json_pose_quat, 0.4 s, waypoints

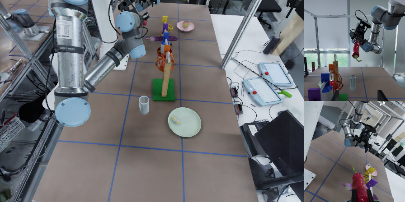R 290 -226 505, 10 89 -44, 85 15 50, 23. L 298 126 435, 2 -99 -14, -100 -2 0, 71. Camera 406 -1129 996, -2 57 -82, 100 7 2
{"right": {"position": [0.290, -0.226, 0.505], "rotation": [0.221, -0.442, -0.726, -0.478], "gripper": 0.023}, "left": {"position": [0.298, 0.126, 0.435], "rotation": [0.460, 0.538, -0.528, 0.469], "gripper": 0.071}}

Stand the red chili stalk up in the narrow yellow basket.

{"right": {"position": [0.291, -0.098, 0.472], "rotation": [0.060, -0.145, -0.822, -0.547], "gripper": 0.000}, "left": {"rotation": [0.458, 0.541, -0.528, 0.467], "gripper": 0.070}}
